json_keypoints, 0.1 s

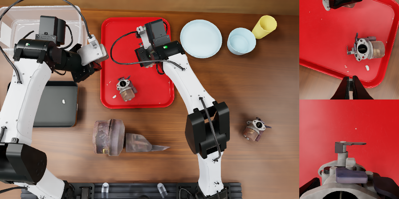R 522 -34 92, 40 25 -88, 46 -89 -4, 63. L 418 132 193, 17 -55 -82, -93 -37 6, 6. Camera 155 -10 877, 22 -4 -97, 0 -100 5
{"right": {"points": [473.7, -63.6, 197.6, 502.8, 2.8, 93.4, 540.7, -71.0, 90.0]}, "left": {"points": [398.1, 197.9, 291.7, 406.0, 127.4, 194.1, 430.5, 137.2, 192.5]}}

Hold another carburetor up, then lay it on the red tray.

{"right": {"points": [487.6, -49.3, 174.2, 519.4, -9.7, 63.4, 536.0, -48.6, 62.3]}, "left": {"points": [404.9, 203.6, 304.1, 417.3, 130.8, 208.9, 436.4, 136.9, 208.9]}}
